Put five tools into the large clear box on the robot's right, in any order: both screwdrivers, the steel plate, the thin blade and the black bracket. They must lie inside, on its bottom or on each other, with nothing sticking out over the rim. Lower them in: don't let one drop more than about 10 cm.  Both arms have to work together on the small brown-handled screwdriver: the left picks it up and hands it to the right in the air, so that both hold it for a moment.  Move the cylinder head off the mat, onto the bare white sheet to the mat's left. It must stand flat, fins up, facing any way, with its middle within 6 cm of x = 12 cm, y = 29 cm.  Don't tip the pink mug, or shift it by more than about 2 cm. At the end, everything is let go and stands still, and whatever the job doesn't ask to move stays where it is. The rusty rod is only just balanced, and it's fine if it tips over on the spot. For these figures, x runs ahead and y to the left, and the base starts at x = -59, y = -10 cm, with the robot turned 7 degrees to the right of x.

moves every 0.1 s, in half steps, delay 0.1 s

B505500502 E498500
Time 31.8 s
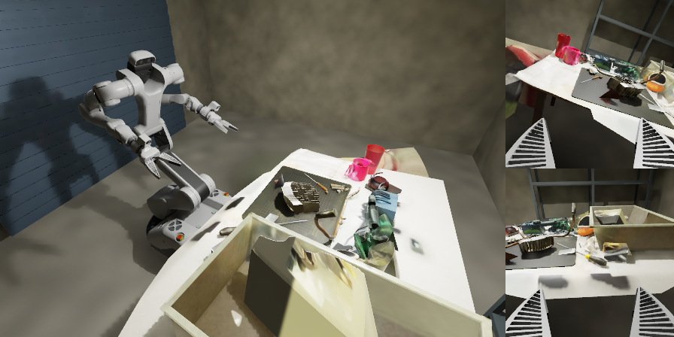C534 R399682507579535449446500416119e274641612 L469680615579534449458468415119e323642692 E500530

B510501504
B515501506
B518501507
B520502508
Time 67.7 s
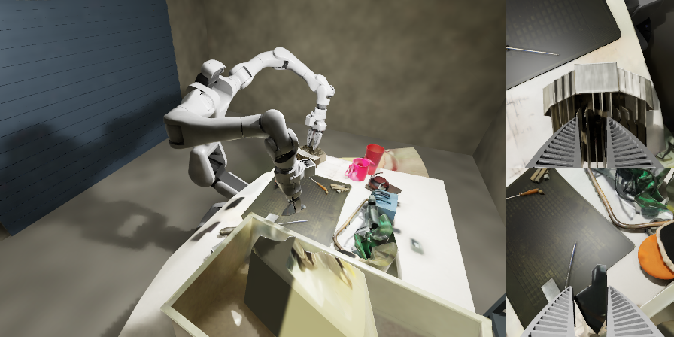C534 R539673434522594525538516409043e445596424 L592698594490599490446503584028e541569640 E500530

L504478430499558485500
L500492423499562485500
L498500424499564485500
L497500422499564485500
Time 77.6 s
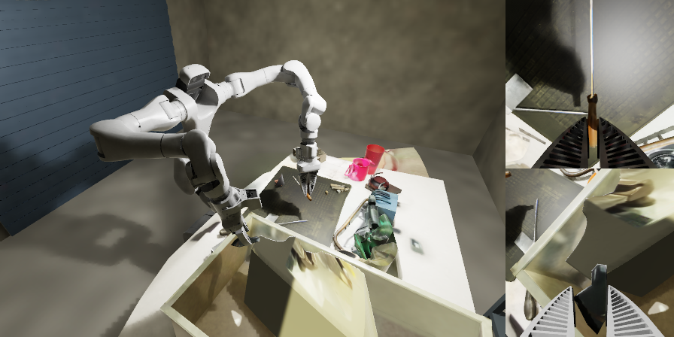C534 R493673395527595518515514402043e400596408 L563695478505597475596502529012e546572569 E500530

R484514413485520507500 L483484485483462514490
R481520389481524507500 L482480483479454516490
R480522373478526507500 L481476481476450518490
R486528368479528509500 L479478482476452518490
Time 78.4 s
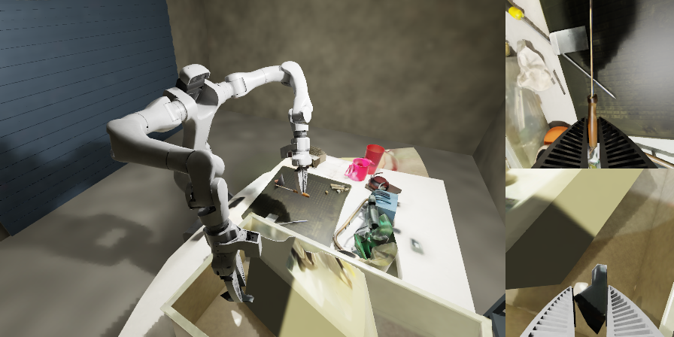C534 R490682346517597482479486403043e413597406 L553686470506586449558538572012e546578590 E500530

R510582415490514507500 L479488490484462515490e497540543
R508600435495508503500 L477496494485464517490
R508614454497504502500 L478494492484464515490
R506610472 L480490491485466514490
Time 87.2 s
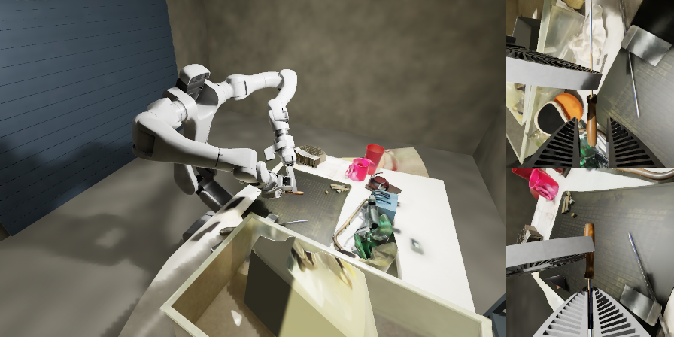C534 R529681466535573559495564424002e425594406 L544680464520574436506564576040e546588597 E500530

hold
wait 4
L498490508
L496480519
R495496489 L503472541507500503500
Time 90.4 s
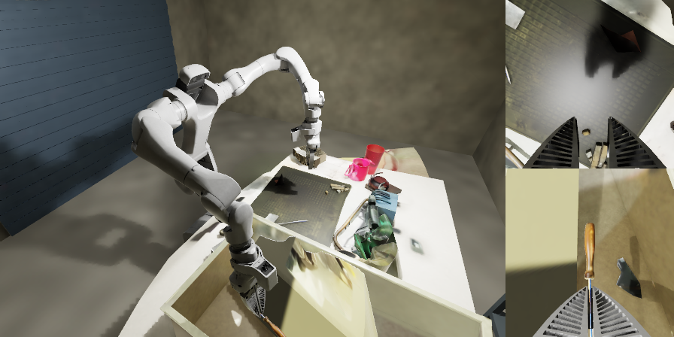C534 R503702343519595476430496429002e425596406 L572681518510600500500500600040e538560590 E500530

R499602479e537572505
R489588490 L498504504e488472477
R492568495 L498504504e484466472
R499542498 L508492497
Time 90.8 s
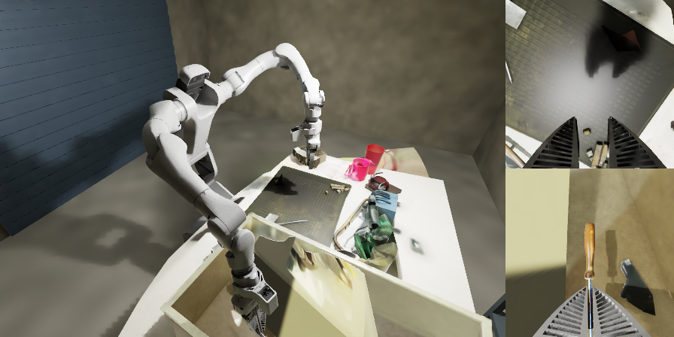C534 R503718339518595476430496429002e431606407 L572681518510600500500500600040e537557588 E500530

R497528499
R500514500500500500529 L499504503
R500506500500500500529 L498504501e492484484
R498502501501500502519 Le493486485
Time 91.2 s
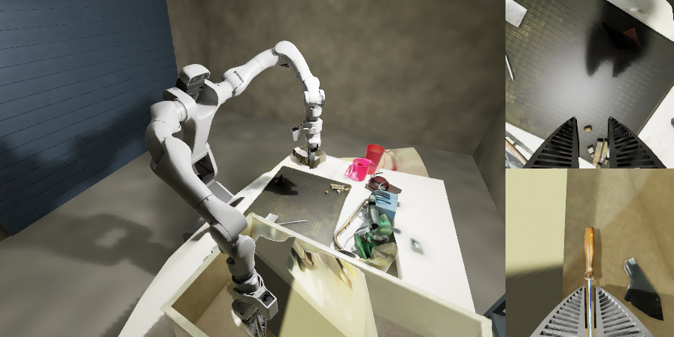C534 R503721339518595476430496429027e432609407 L572681518509600500500500600040e536555587 E500530

L503496501
R496504505
R497504507
R498504504
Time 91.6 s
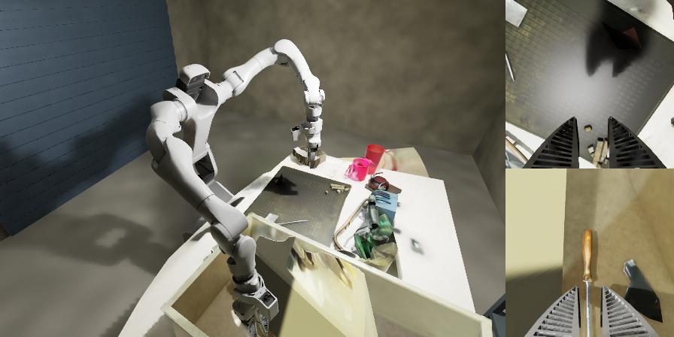C534 R503721339518595476430495429029e433609407 L572681518510600500500500600041e535553586 E500530

hold
hold
hold
hold
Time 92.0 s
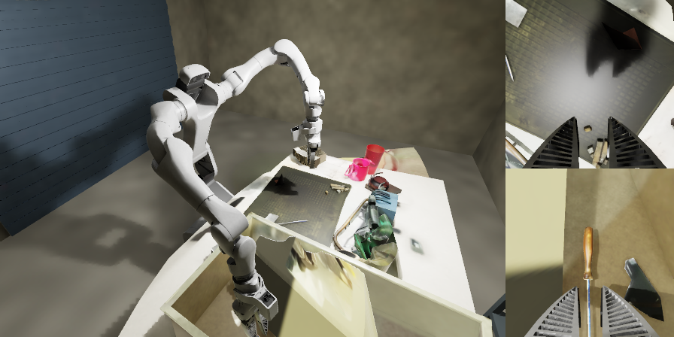C534 R503721339517596477430495429029e433608407 L572681518510600500500500600041e535553585 E500530

R498488501
R498478501
R499450506
R498428511
R500400522499500498532
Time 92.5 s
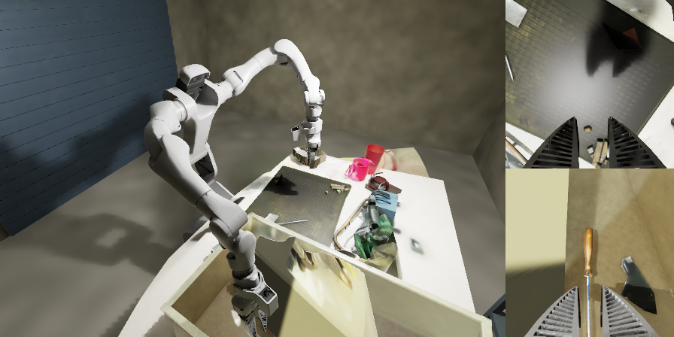C534 R502713341517596477430495428029e429604406 L572681518510600500500500600041e535553585 E500530

R500384529499500498532
R500384548501494497516e448458498
R497392562502488499500e447466499
R488420584502476503500
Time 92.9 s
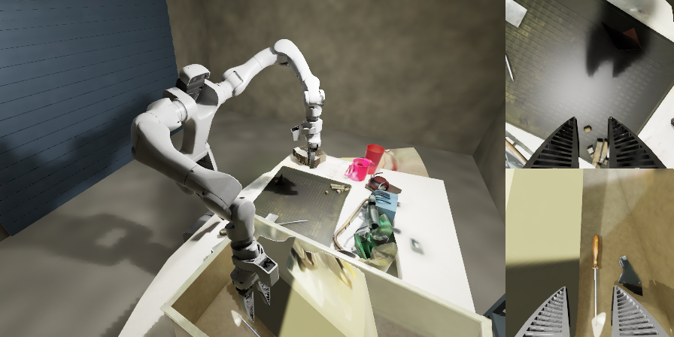C534 R502692351517596478434494425060e421595406 L572681518510600500500500600041e535553585 E500530

R492430598499466503500
R493442611499458503500
R490452618500452504500
R502460620500450507500
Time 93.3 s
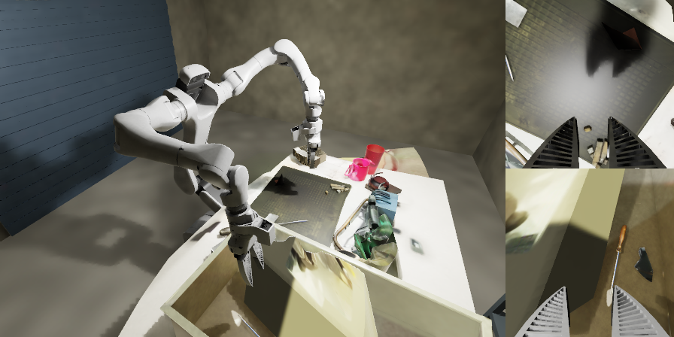C534 R500681373519597484459493409060e413590406 L572681518510600500500500600041e535553585 E500530

R509468621500450507500
R525480620500448507500
R537490619502448506500
R545502621501448509500
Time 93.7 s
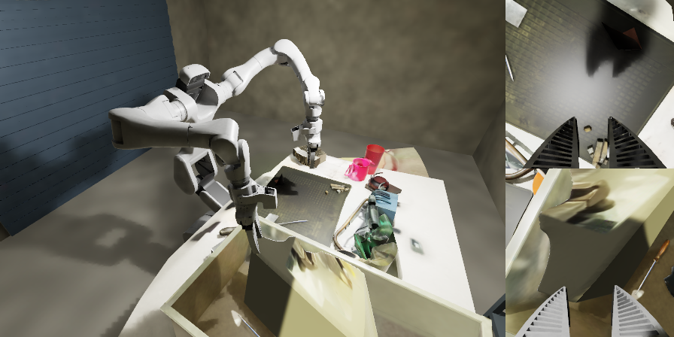C534 R505676398520598491494492400060e416586407 L572681518510600500500500600041e535553585 E500530

R549510621501448509500e573466510
R549514621501448509500e578466514
R554508620500448507500
R543520622500446507500
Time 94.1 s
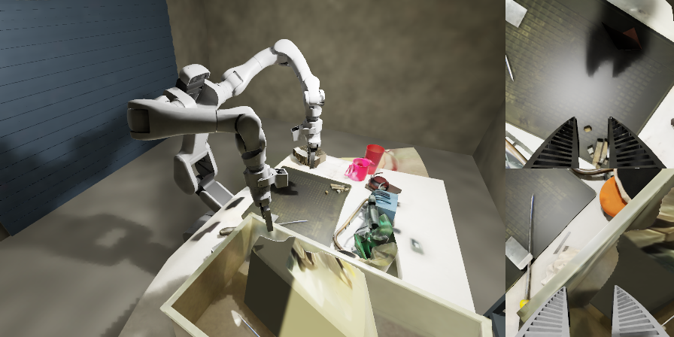C534 R516677424516599499536493407060e432581409 L572681518510600500500500600041e535553585 E500530

R527534623501444509500
R509544625501442509500
R499552627501440509500e559482529
R494560620501446509500e560486530
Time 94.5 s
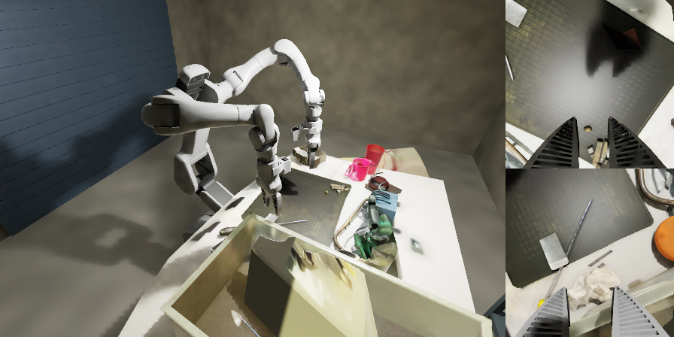C534 R518685446510599504566497425060e444580413 L572681518510600500500500600041e535553585 E500530

R497560606500450507500
R497576583502462506500
R496588564502474506500
R502586539502488503500
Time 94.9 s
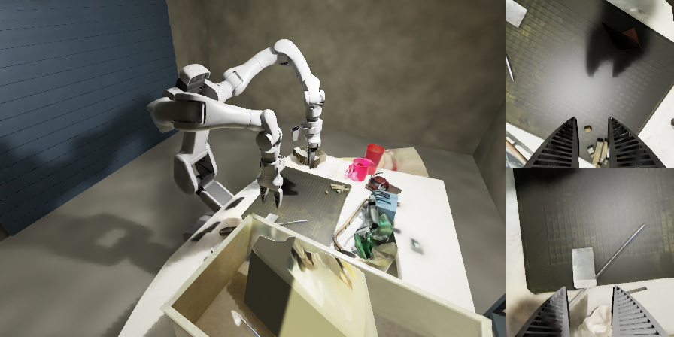C534 R519698463504600506584500446060e454583418 L572681518510600500500500600041e535553585 E500530

R508580523
R505558511
R503540508
R504520502
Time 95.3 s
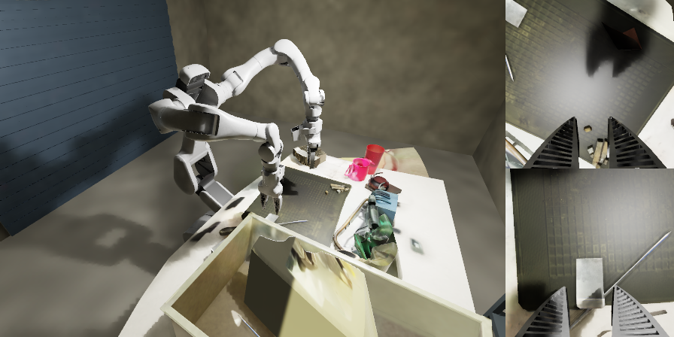C534 R520710466504600507585500447060e459590419 L572681518510600500500500600041e535553585 E500530

R503510501
R502504499
hold
hold
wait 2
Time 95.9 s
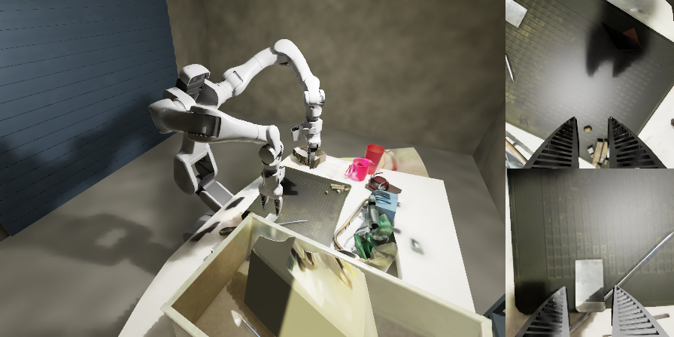C534 R520711466504600507585500447060e460591420 L572681518510600500500500600041e535553585 E500530

hold
hold
R501512502
R503522505500498500500
R504534509
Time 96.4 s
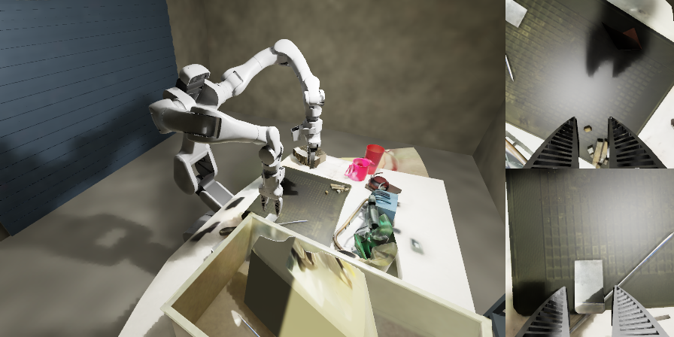C534 R521714467504600507585500448060e461593420 L572681518510600500500500600041e535553585 E500530

R503538512500498500500
R501534509
R500528507
R502522506
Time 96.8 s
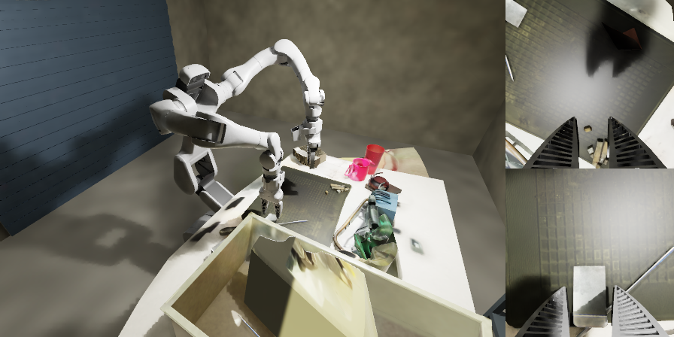C534 R521719468504600507586500449060e462596421 L572681518510600500500500600041e535553585 E500530

R500518504
R501516502500498500500
R501512502
R499508503
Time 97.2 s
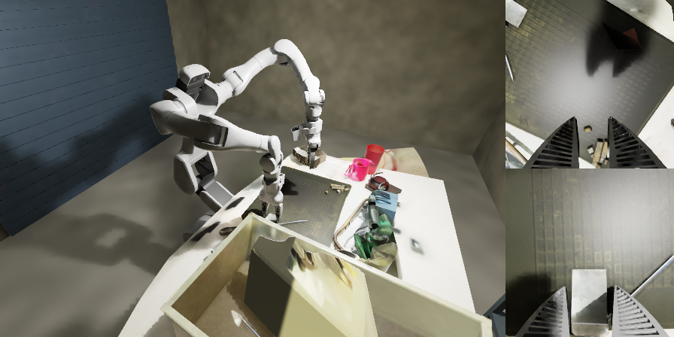C534 R521723469504600507586500449060e463598421 L572681518510600500500500600041e535553585 E500530

R499508503
R500506500
hold
hold
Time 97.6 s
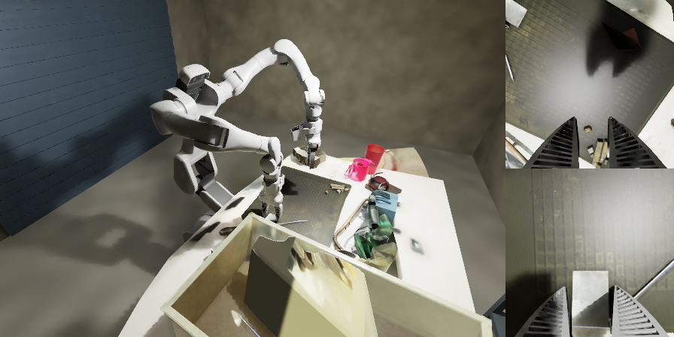C534 R521724469504600507586500450060e463599422 L572681518510600500500500600041e535553585 E500530

hold
R500504500
R500506500
R500506500
R500504500
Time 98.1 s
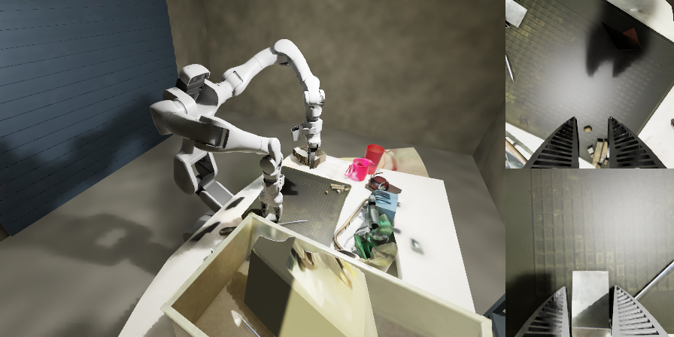C534 R521724469504600507586500449060e463600422 L572681518510600500500500600041e535553585 E500530

R500504500
R500504500e500512500
R500504500e500512500
R498504501
hold
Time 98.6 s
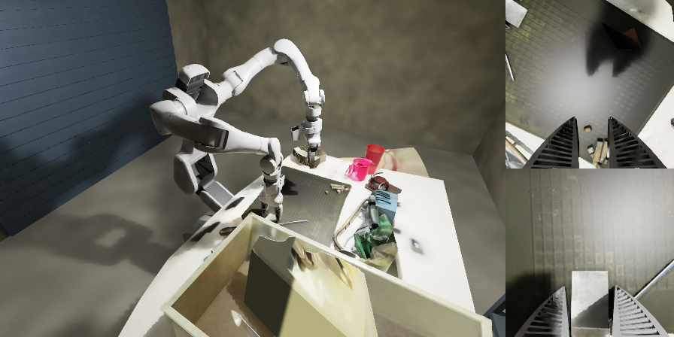C534 R521724469504600507586500449061e463600422 L572681518510599500500500600041e535553586 E500530

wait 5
R500502500500500500495
R500500500500500500495
R499496498500500500492
R501496497500500500492
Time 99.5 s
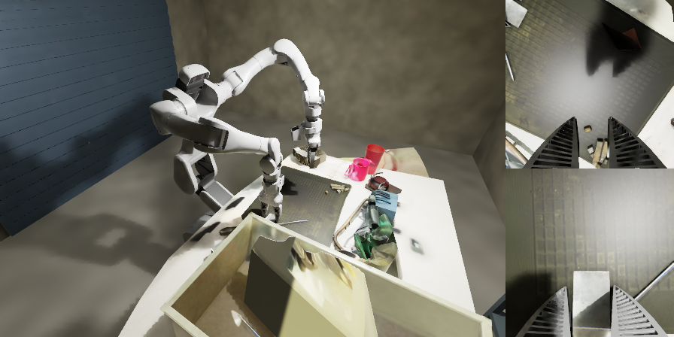C534 R521724469504600507586500449054e463600421 L572681518510599500500500600041e535553586 E500530

R501486497500500500492
R500478500500500500492
R496456498500500500495
R491436497498500501492
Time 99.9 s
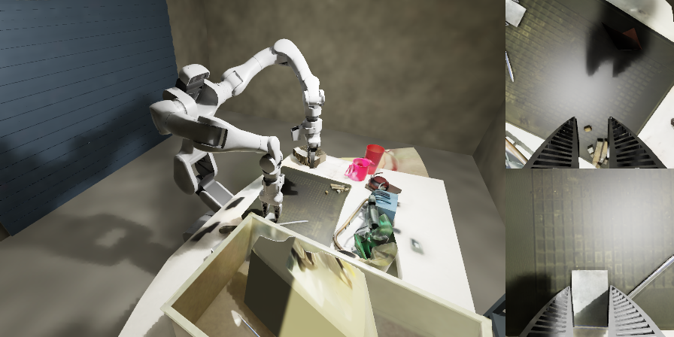C534 R521720469504600507587500450047e461596421 L572681518510599500500500600041e535553586 E500530

R486410490498502501495
R481392486500502500495
R483384466499502498506
R484386449
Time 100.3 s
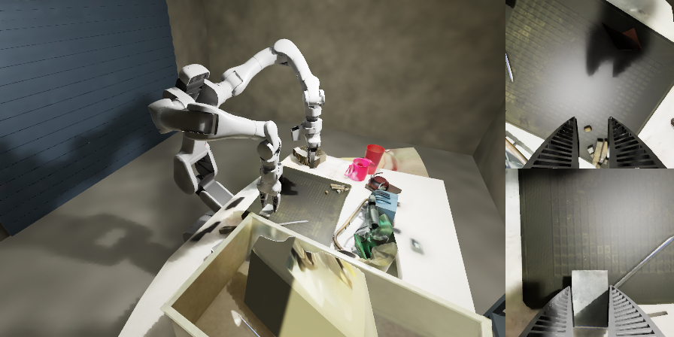C534 R517702466503600507586500449047e456586419 L572681518510599500500500600041e535553586 E500530

R498400420493502497500
R505416401491504497500
R512428393490504495500
R517434387490504495500e448478486
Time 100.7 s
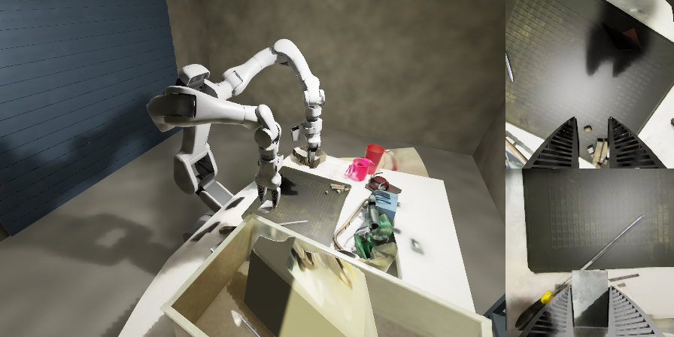C534 R516685447505600501586496448047e444575415 L572681518510599500500500600041e535553586 E500530

R506444384492504495500e442490480
R489458383493506497500
R471470385495506496500
R461476385495504496500
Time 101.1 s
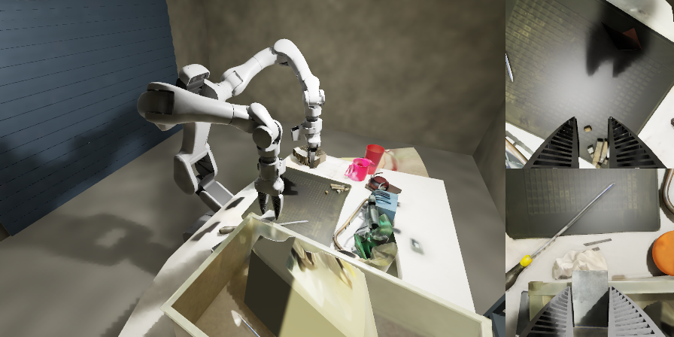C534 R514678422507600494584491446047e432573412 L572681518510599500500500600041e535553586 E500530

R451482387495502496500
R449484388495502496500e411526484
R449486388497504495500e416532488
R444496388497506495500
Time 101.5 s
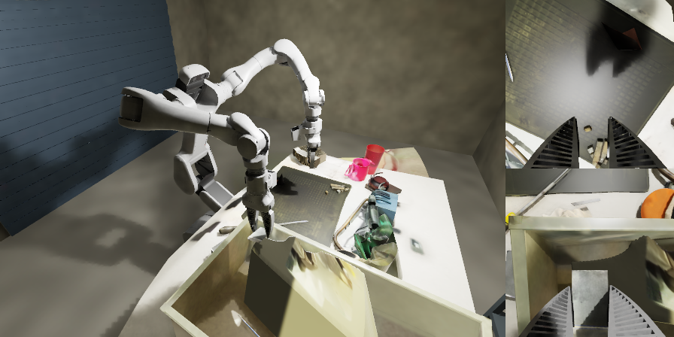C534 R503676397507599489583488446047e416576409 L572681518510599500500500600041e535553586 E500530

R449500388495504496500
R451504387495502496500
R451512384495502496500
R452518386497504495500
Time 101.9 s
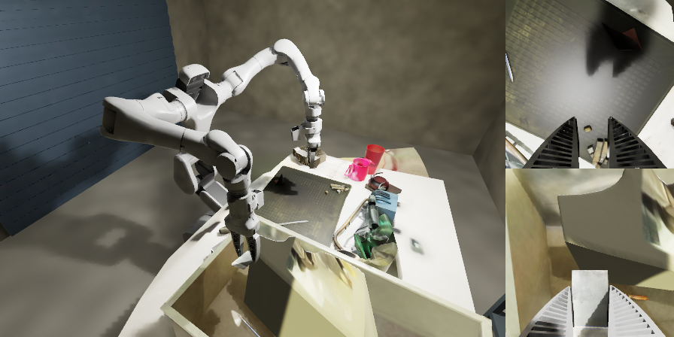C534 R492678373509598485582484445047e404582409 L572681518510599500500500600041e535553586 E500530

R452524388498504497500
R452530388496504498500
R459552403
R469570415497502499500
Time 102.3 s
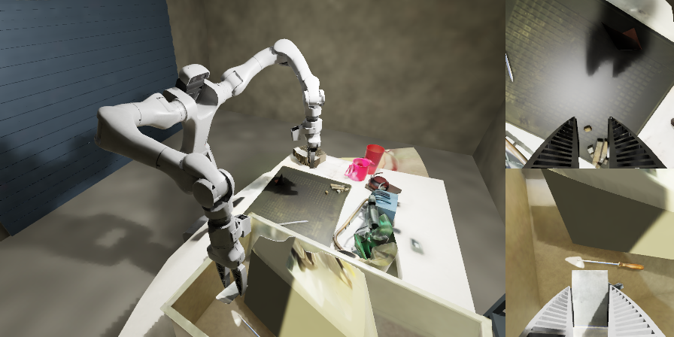C534 R483685350511598482581481444047e401589408 L572681518510599500500500600041e535553586 E500530

R483592437
R496606453
R499608472
R500604481
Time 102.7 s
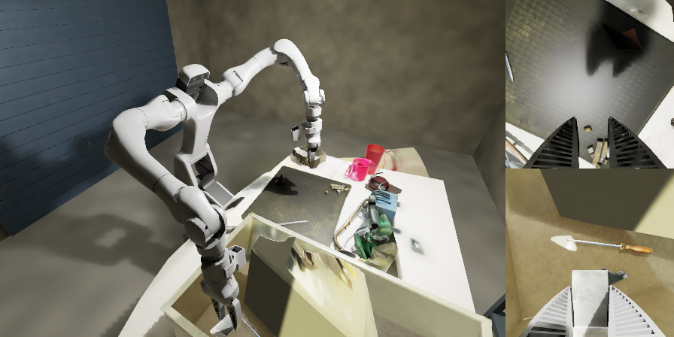C534 R481704338511597480580479444047e406596407 L572681518510599500500500600041e535553586 E500530

R502580492
R501562497
R506538501
R506524501
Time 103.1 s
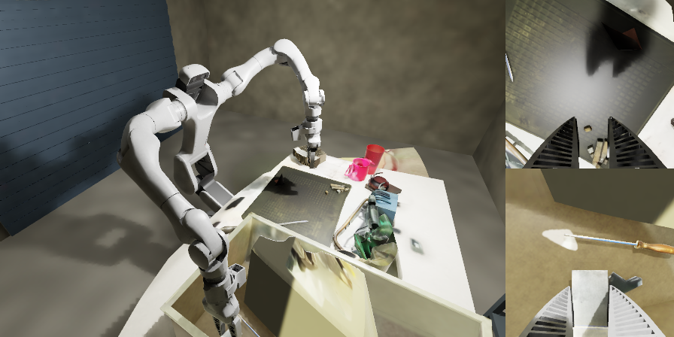C534 R480717336510598480581481444047e412601406 L572681518510599500500500600041e535553586 E500530

R508508502502500499517
R507502503502500499517
R508498505501500497511e496508500
R508498505
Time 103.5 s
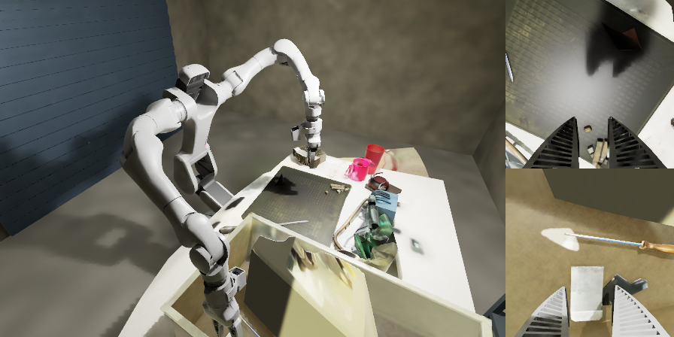C534 R482718336511597480581480445063e413602406 L572681518510599500500500600041e535553586 E500530

hold
hold
hold
hold
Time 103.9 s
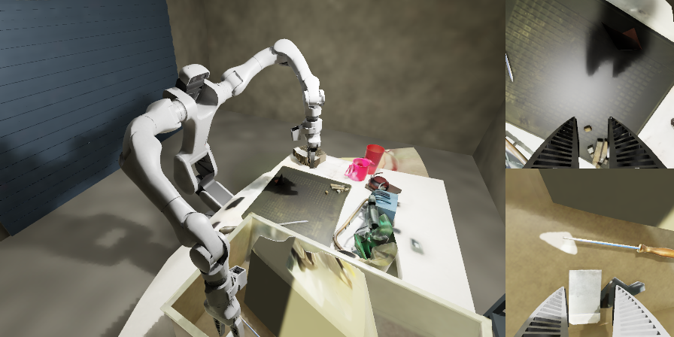C534 R481718337511597481581480445063e412603406 L572681518510599500500500600041e535553586 E500530

hold
hold
hold
hold
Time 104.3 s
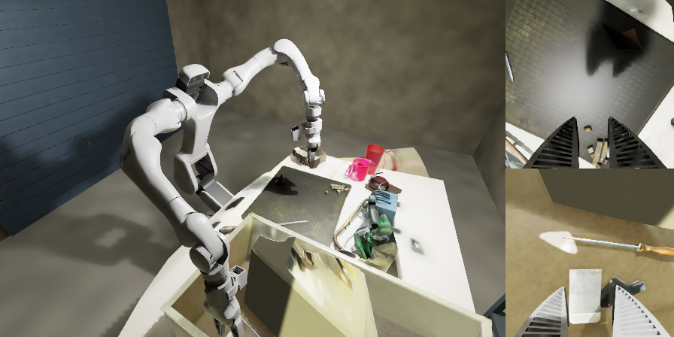C534 R481718337511597481581480444063e411602406 L572681518510599500500500600041e535553586 E500530

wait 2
R500488500
R498476501
R500446504
R497426509
R499398520499500498460
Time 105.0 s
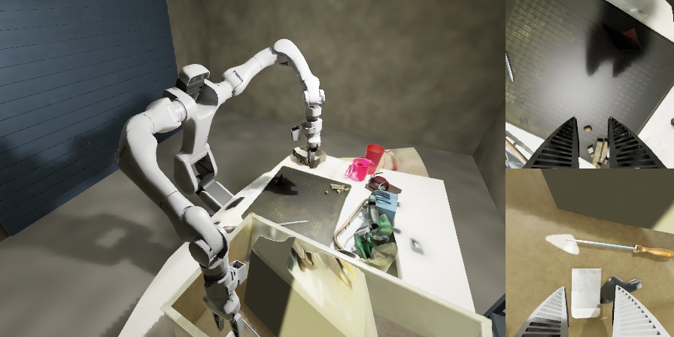C534 R481709339511598481581481444063e408599406 L572681518510599500500500600041e535553586 E500530

R500380529499500498460
R514382548499494498474
R523394561497486499500
R536420582498474501500
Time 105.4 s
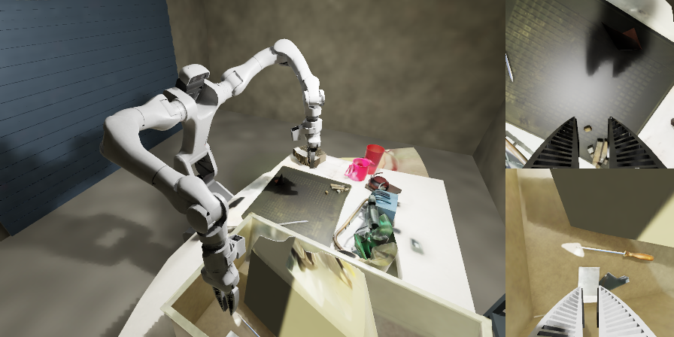C534 R481688349510598482584482448017e401592408 L572681518510599500500500600041e535553585 E500530

R546440597498466501500
R550460611498458504500
R555468619499454506500
R555474619500452507500
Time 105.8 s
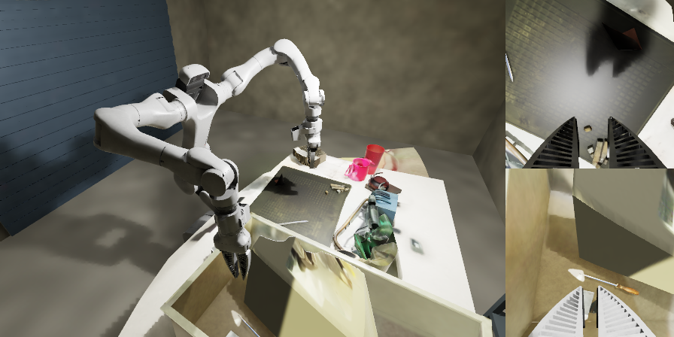C534 R491680371512598484595484473017e400586409 L572681518510599500500500600041e535553585 E500530

R558476620499450506500e537448502
R557488625500450507500e549446502
R559492621500448507500
R560500623500446507500
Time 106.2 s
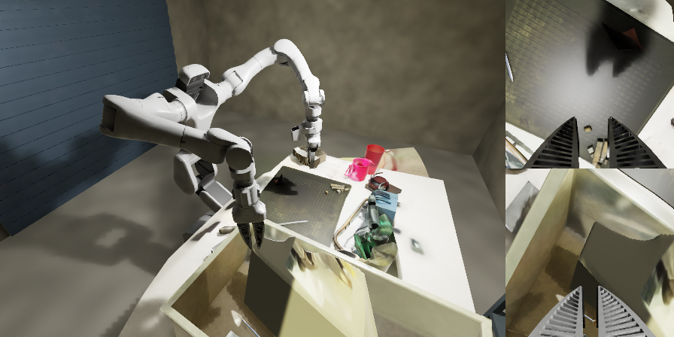C534 R504675395513598488599488507017e409578409 L572681518510599500500500600041e535553585 E500530

R557510625501444509500
R557512625501444509500
R555514622501444509500
R551518605500444512500
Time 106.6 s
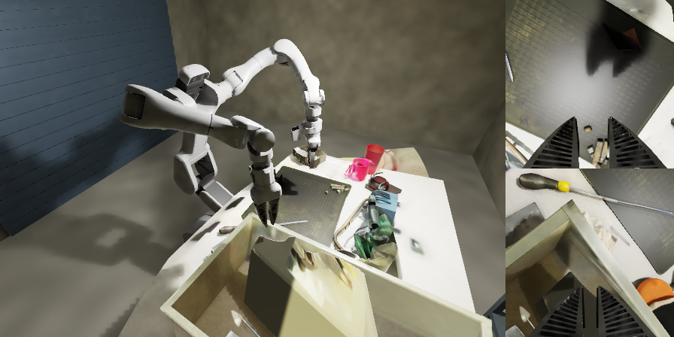C534 R518676422511599493587494549017e427573411 L572681518510599500500500600041e535553585 E500530

R548524588500446512500
R545530566501446509500
R544534550501446509500
R540538541501450509500e582526528
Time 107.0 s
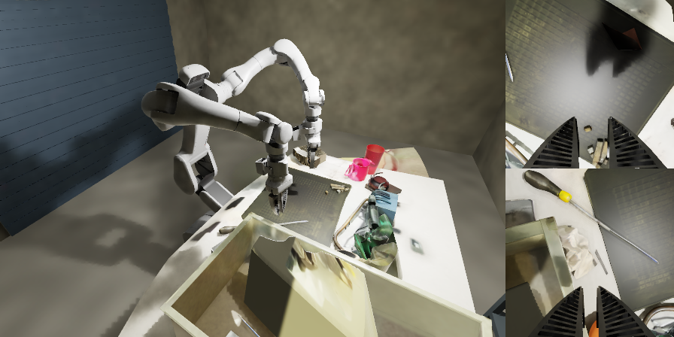C534 R527680434508600496566498575017e443575415 L572681518510599500500500600041e535553585 E500530

R539542534501450509500e579534530
R536552522500458507500
R530568517500468507500
R522586505500480504500
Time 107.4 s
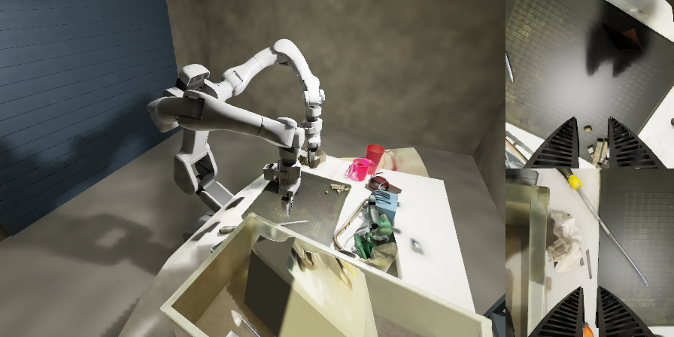C534 R535689438505600497542501591017e457583420 L572681518510599500500500600041e535553585 E500530

R516600495502490503500
R511594491
R509584492
R504560495e510554505
